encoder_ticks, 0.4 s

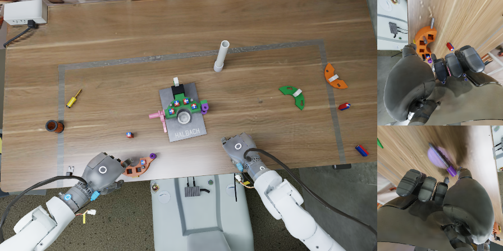R joints -78 -38 -18 -134 -78 -6 46, 378 -128 27, 7 -18 -98, -98 -17 -4, 32, tips -56 -140 236, -54 -179 234, -27 -142 136, -6 -143 132, 16 -145 128. L joints 105 66 -26 -123 42 -25 -15, 343 247 81, 1 -1 -100, 90 -44 1, 49, tips -53 140 228, -52 199 229, -21 153 128, -1 156 123, 20 157 118. Camera 347 29 888, 16 -2 -99, -11 -99 0
1163,1611,1843,523,1158,1976,2577,32,-56,-140,236,-54,-179,234,-27,-142,136,-6,-143,132,16,-145,128,3247,2800,1750,651,2525,1758,1875,49,-53,140,228,-52,199,229,-21,153,128,-1,156,123,20,157,118

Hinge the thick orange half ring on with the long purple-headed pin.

1162,1611,1838,545,1155,1979,2554,34,-56,-140,236,-54,-178,234,-27,-142,136,-6,-143,132,16,-145,128,3247,2800,1750,651,2525,1758,1875,52,-53,140,228,-52,199,229,-21,153,128,-1,156,123,20,157,118
